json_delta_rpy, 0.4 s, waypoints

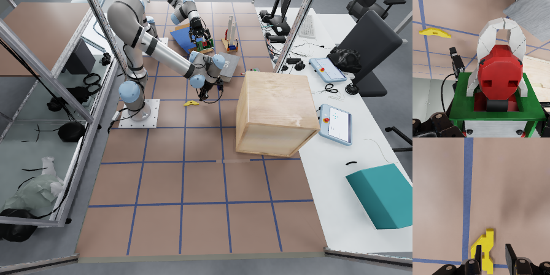R 420 -291 68, -34 -4 -94, 12 -99 -1, 32. L 440 9 254, 30 -81 -50, 94 35 -1, 80. Camera 421 -1124 993, 3 49 -87, 100 -3 2

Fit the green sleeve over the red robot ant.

{"left": {"position": {"x": 0.7, "y": 3.5, "z": -51.3}, "rotation": {"roll": 18.3, "pitch": -14.9, "yaw": -8.4}, "grip": 0.44}}
